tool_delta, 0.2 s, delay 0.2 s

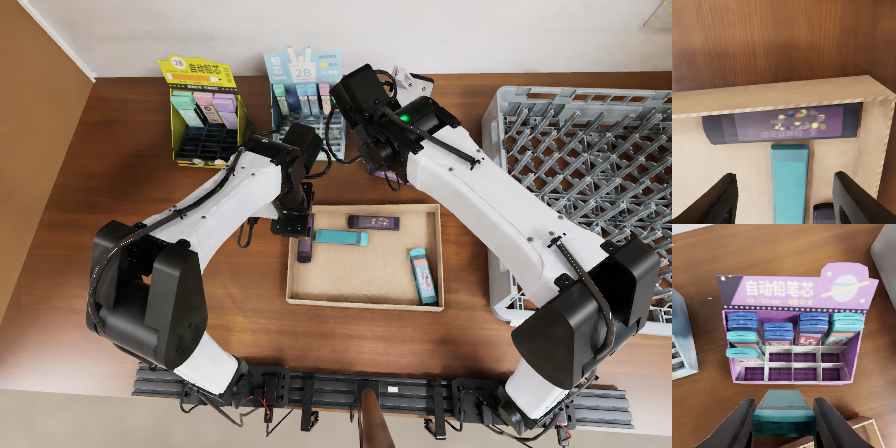R 74 532 375, 22 75 62, 94 2 -35, 30. L -122 671 269, -1 100 0, 9 0 100, 44. Camera 750, -7 93 37, 100 7 0

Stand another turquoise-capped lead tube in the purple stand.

R504496528500500500490 L500500500500500500499
